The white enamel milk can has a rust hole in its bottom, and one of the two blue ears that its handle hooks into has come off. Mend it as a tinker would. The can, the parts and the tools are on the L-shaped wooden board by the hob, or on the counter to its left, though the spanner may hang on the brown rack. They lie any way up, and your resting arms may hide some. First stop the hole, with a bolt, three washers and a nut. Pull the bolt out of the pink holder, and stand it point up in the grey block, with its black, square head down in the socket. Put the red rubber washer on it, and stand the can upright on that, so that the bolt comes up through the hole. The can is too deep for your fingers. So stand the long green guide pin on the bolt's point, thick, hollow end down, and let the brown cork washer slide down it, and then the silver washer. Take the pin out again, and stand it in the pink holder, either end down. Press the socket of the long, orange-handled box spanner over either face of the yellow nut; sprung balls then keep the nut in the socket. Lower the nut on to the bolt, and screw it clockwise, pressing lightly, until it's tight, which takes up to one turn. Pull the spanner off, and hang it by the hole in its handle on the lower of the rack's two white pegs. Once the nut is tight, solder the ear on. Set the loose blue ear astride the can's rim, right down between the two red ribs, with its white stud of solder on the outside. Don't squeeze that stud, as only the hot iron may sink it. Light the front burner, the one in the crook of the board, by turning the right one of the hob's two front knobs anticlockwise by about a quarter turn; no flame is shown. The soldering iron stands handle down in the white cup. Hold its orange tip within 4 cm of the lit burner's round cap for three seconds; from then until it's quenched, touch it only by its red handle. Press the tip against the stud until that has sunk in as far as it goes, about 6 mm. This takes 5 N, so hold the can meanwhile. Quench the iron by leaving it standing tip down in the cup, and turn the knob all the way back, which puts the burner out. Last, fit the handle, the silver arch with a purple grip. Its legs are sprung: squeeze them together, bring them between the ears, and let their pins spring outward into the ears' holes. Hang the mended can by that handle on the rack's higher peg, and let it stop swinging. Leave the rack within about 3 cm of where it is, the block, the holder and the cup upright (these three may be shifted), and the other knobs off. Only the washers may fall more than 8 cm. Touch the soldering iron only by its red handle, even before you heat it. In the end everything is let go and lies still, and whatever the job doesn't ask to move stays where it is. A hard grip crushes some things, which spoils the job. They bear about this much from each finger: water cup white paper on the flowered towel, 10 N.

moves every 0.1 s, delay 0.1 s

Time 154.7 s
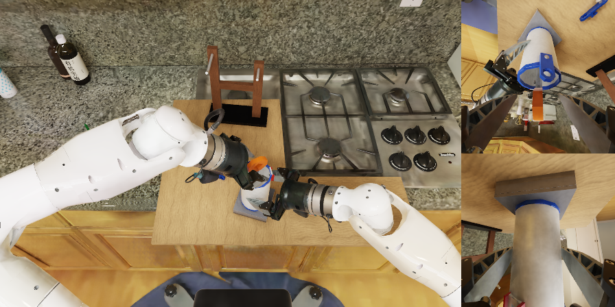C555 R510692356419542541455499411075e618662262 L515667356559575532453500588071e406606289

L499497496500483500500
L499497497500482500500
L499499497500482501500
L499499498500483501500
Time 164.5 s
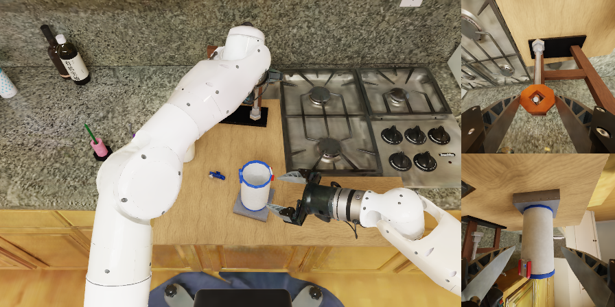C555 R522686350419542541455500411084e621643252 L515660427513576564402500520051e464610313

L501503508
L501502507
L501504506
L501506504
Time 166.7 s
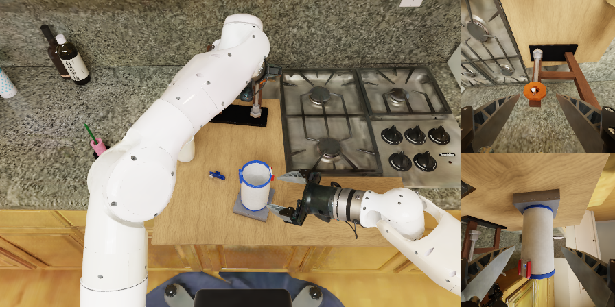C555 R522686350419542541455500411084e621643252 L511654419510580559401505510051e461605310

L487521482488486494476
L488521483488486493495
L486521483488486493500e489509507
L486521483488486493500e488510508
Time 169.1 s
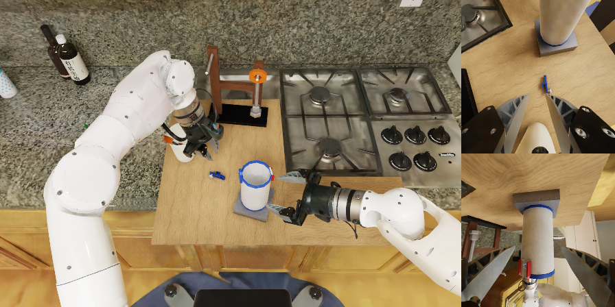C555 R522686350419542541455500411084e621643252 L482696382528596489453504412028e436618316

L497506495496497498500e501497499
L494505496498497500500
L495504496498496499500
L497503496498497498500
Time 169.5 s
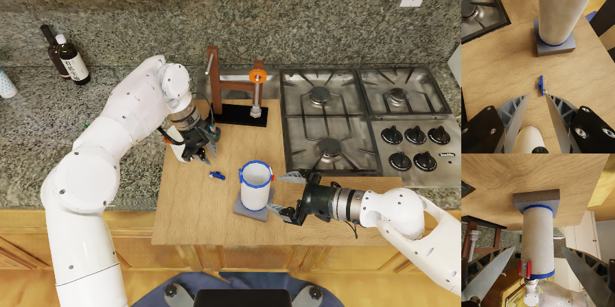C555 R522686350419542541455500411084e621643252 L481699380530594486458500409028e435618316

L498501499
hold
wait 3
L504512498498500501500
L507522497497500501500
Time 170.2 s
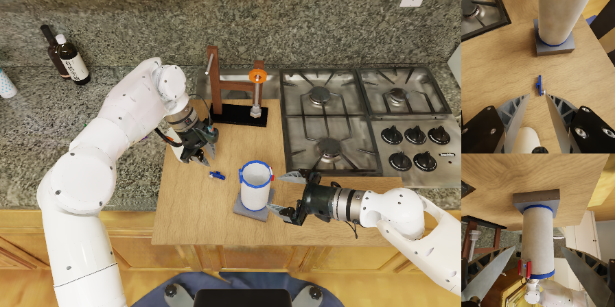C555 R522686350419542541455500411084e621643252 L481700380531594486459500409028e434619316

L506519497
L504515498
L505514499500499501500
L503512497
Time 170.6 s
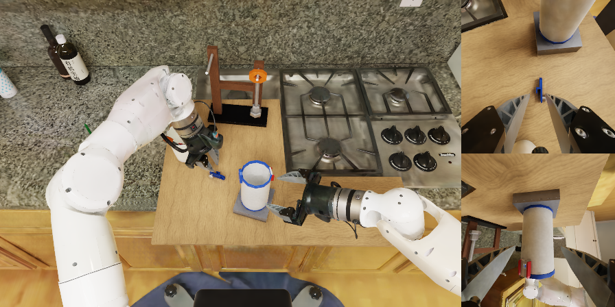C555 R522686350419542541455500411084e621643252 L483707379531594484460497409028e436622317

L503510498
L502510498
L502510497
L501506498
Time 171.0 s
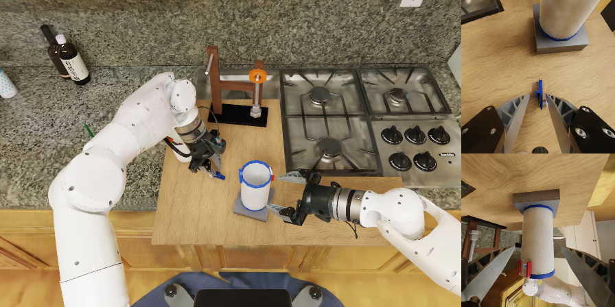C555 R522686350419542541455500411084e621643252 L485711378530594483459497409028e436623318

L501505499
L502507499e506499501
L502508498e506499501
L501507498
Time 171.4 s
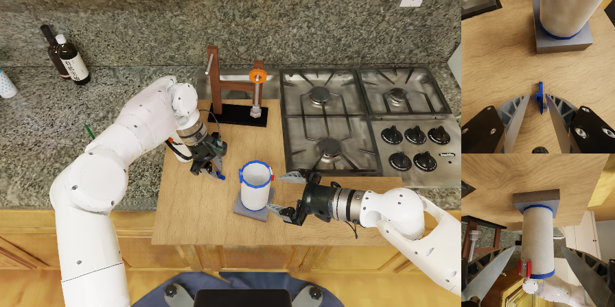C555 R522686350419542541455500411084e621643252 L485714378530594483460497409028e437623318

L501503499500500500472
L501501499499500500472
L500501499499500500485
L500501500500500500487
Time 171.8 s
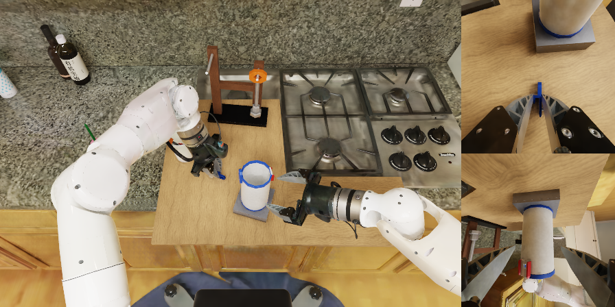C555 R522686350419542541455500411084e621643252 L486714377530594483460496408013e438623318

L500501500500501500487
L500501500500501500487
hold
hold
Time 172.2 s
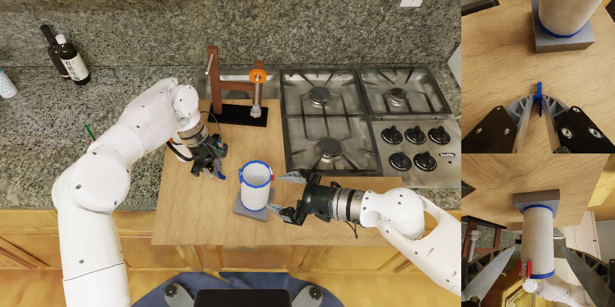C555 R522686350419542541455500411084e621643252 L486714377530594483459496409013e438623318

hold
hold
R505493501497502505460 L500486500
R509487503494505509460 L501471500
R510493503496504505465 L502473503
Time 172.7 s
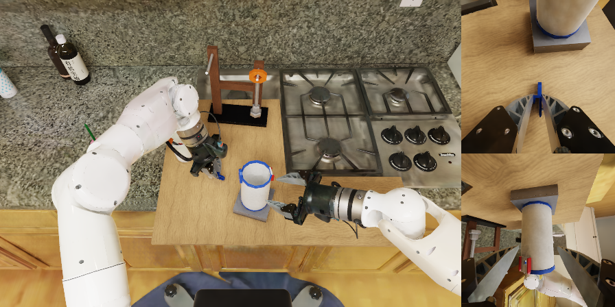C555 R523683350417538542453493412051e621641251 L485710377529594482459495409013e437622317

R509494503496503505484 L509473502504498497490
R510490503495504509494 L514470498504496496490
R512488504495505510500 L516464497505497495490
R513489503494505509500 L518465497506497494490
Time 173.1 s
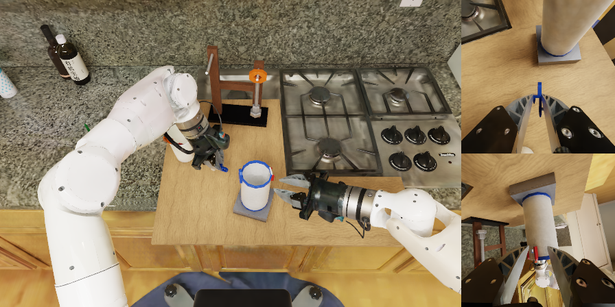C555 R526678351415530544450482415036e621637249 L489699377534593488463502407013e434615314

R513488504494505509500 L520466496506496493490
R513488504494505509500 L520466495506496493490
R512487504494505509500 L522467495507496493490
R512486504495505509500 L524467495507495492490
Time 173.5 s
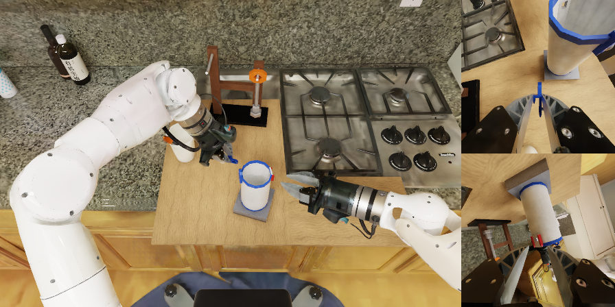C555 R530673353415522547448467421036e620633248 L497687376543590499470513405013e429608307

R512486505495505509500 L524468494507496492490e481492485
R512487505495505509500 L524470494507496492490e480495485
R512486504495505510500 L527469493508495491490
R512486503495505510500 L526470492508495492490
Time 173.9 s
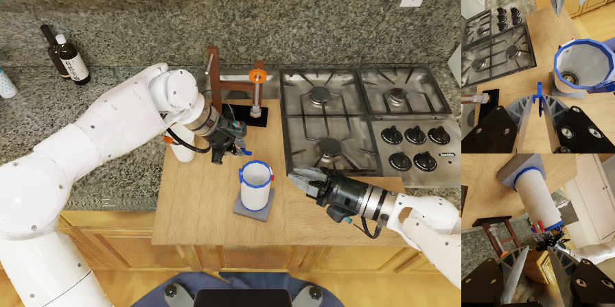C555 R535668354415513551449453428036e620630246 L507676374553584512480526405013e422605302

R512486504494505509500 L525470492508495492490
R512486504494505509500 L525470493508495492490
R511486503495504509500 L525471493507496492490
R511487503495504509500 L525475492507496492490e488504494
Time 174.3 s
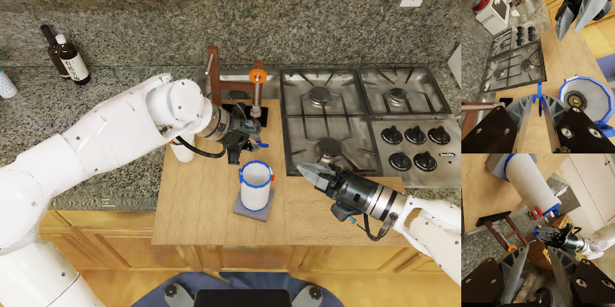C555 R539662356417506556452440436036e619627244 L517665372560576525491537408013e418603297

R510487503495504509500e496488497 L523480493507496492490e489506497
R509489503496504508500e496488498 L521484492506497493490
R507494502496503505500 L516488494504497495490
R506495501497502504500 L514491495504498496490
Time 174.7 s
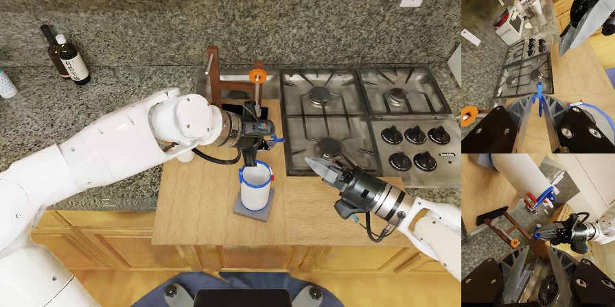C555 R543657357420500560457431442036e618624243 L525660370565568535501545411013e415604295

R505494501497502504500 L512492496504498496490
R504494501498502504500 L509494496502498497490
R503495500498502503500 L508496497502499497490
R503496500498502503500 L507496497502499497490
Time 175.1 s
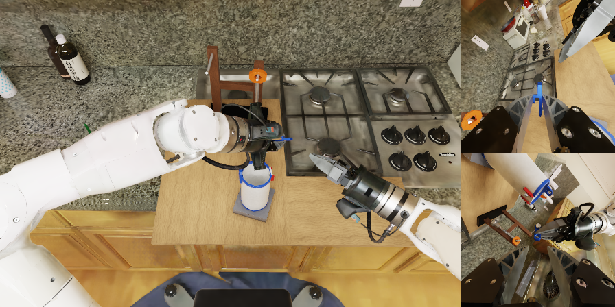C555 R544656357422497562460426446036e617623242 L529658370566563540506549413013e414604295

R503495501 L507496496502499498490
R503496501499501502500 L507495497502499498490
R503496501499501503500 L507496497501499498490e498505503
R502497500 L505498498e498505503
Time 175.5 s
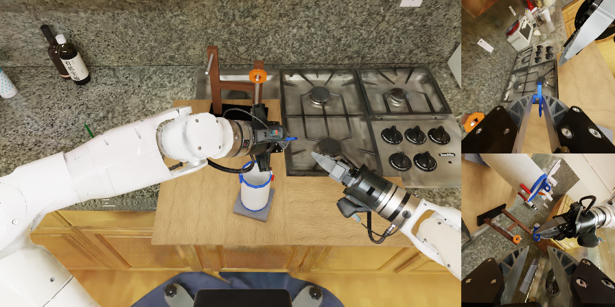C555 R545654358423496563462424448036e617622242 L531657369567560543509551414013e414605296

L502497499
L500497500
L500497500
L501497499
L501497499
hold
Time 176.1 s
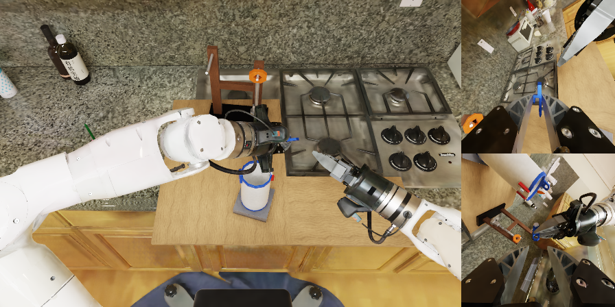C555 R545654358423495564462424448036e617622242 L532657368568560543509551414013e414606296

hold
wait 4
R491501509
R483501515499501500500
R485500511
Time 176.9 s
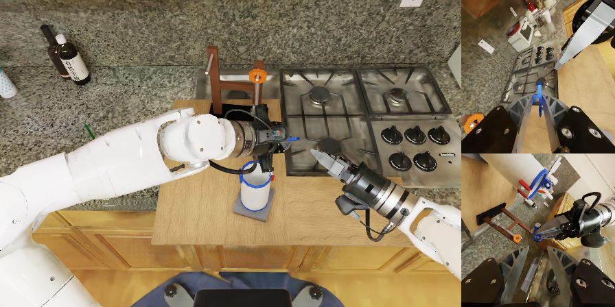C555 R543654361424496565460424449036e618624243 L532656368568560543509551414013e414606296

R486500508
R487501510
R490501507
R492501506
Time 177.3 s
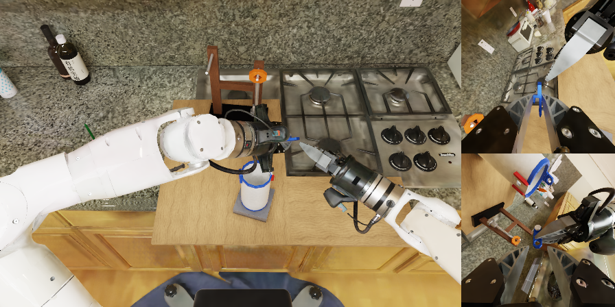C555 R538654364424496564461423449036e620630246 L532656368568560543509551414013e414606296

R492500507
R492500506
R496500503
R496501503
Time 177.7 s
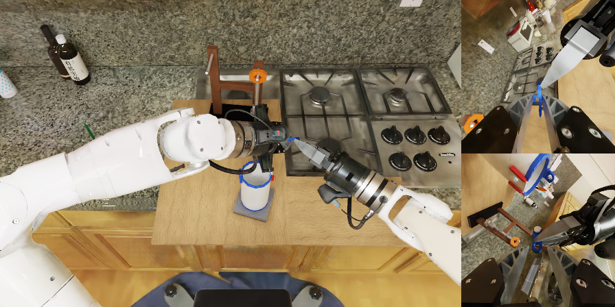C555 R536654366423496564461423449036e620634248 L532656368568560543509551414013e414606296

R496500504
R494500505
R494500505
R496500503
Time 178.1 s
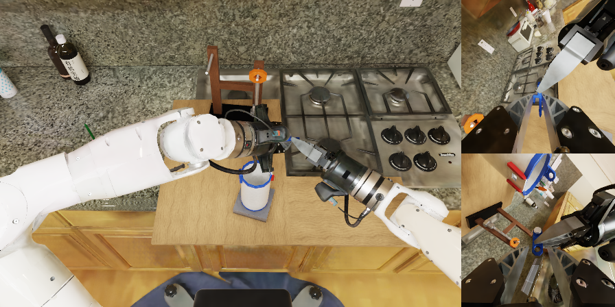C555 R534654368424496564461423449036e621637249 L532656368568560543509551414013e414606296

R498500502500501500464
R500500501500501500464
R499499500500500500479
R501500501500500500483
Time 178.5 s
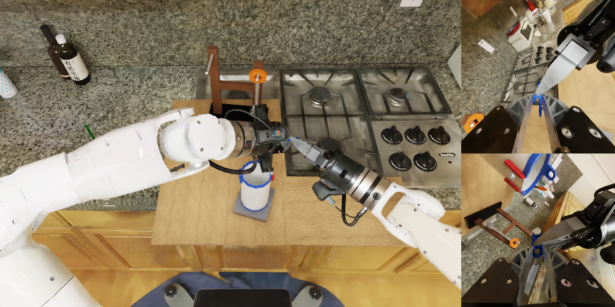C555 R533654368424496565461423449018e621638250 L532656368567560543509551414013e414606296

R501500501500500500483
R500500501500501500483
hold
hold
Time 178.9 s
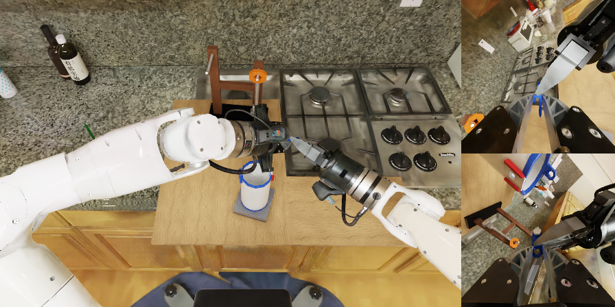C555 R533654368424496565461423450018e621638250 L531656369567560543509551415013e414606296

hold
hold
L500501500500500500516
L500501500500500500516
L500501500500500500513
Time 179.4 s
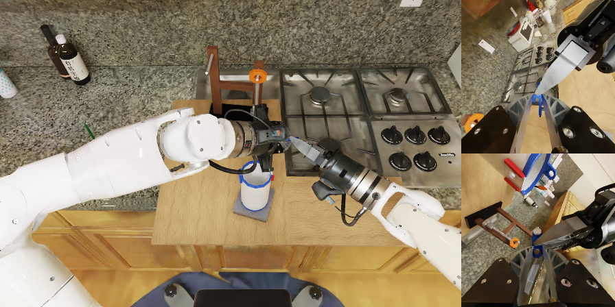C555 R533654368424496565461423450018e621638250 L532656368568560543509551415026e414606296

hold
hold
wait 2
L489491494
L479482487
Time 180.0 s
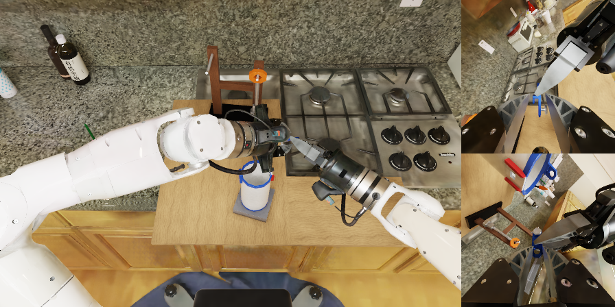C555 R533654368424496565461423450018e621638250 L530656367568560542509551414027e412606295

L482482491
L479486494
L470488494
L465487496e475515481
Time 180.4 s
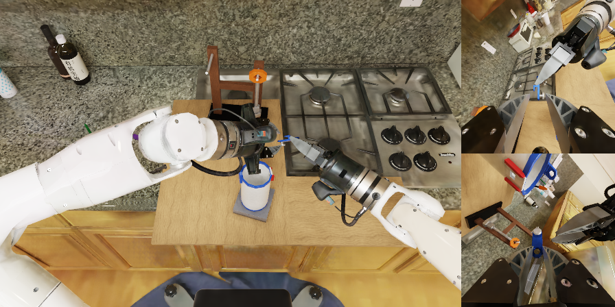C555 R533654368424496565461423450018e621638250 L521649363568560542508551414027e405607288

L465492499e476518484
L466494502
L463496504
L475496504
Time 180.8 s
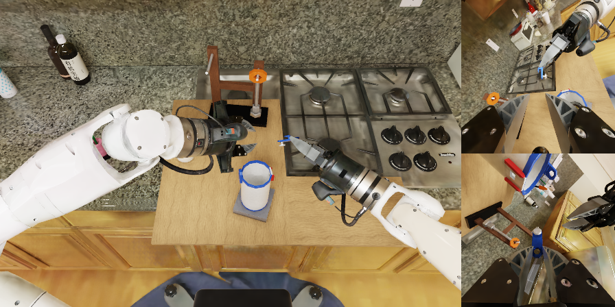C555 R533654368424496565461423450018e621638250 L507648363568560542508551414027e397613282

L475496504
L468496503
L461495506
L474496505e490516492
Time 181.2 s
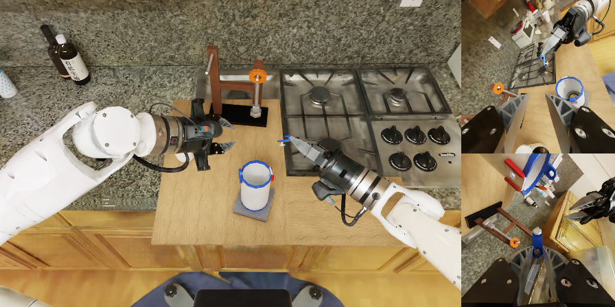C555 R533654368424496565461423450018e621638250 L495646364568560542508551414027e392618277

L475497504e491516493
L470496503
L467495505
L474496504
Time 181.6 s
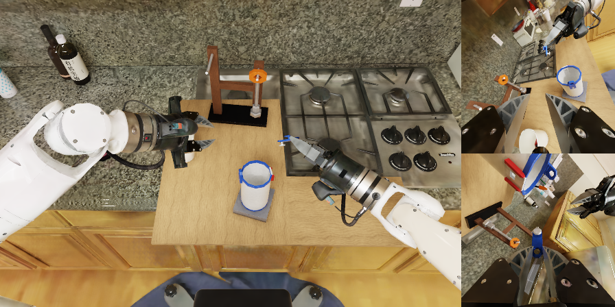C555 R533654368424496565461423450018e621638250 L484645365568560542508551414027e389623273

L479497503
L482497503
L483497503
L486498502
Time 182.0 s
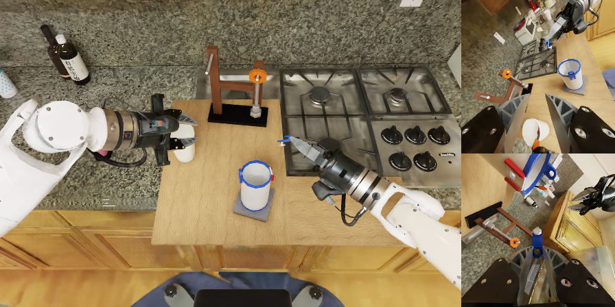C555 R533654368424496565461423450018e621638250 L477645366568560543509551414027e387625271

L489498502
L491499502
L492499502
L492499502
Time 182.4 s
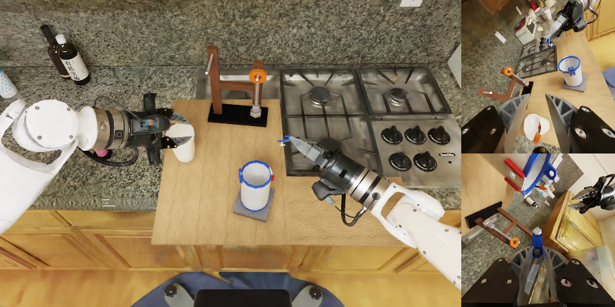C555 R533654368424496565461423450018e621638250 L473645366568560543509551414027e386626270

L492498501
L492498501
L495498501
L497499502
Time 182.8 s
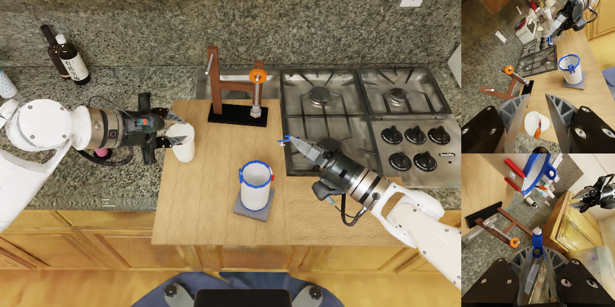C555 R533654368424496565461423450018e621638250 L471644366568560543509551414027e386627269

hold
Le499505501
Le499505501
hold
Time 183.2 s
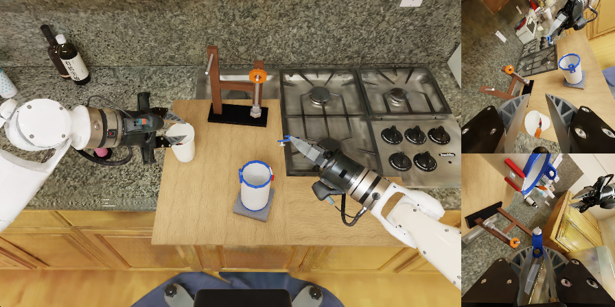C555 R533654368424496565461423450018e621638250 L471644367568560543509551415027e386628269

hold
hold
R505499502502500499490e500498500
R517496505505501494490e499489497
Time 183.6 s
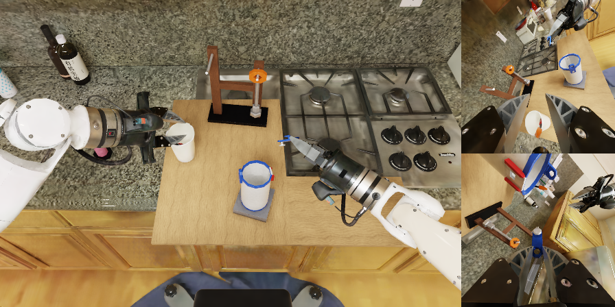C555 R534653368424495565461424449018e621636249 L471644367568560543509551415027e386628269

R533493510509503487490e496476495
R541487511514502480490e493463496
R541484509516499474490e488453500
R531486506516494468490e482446508
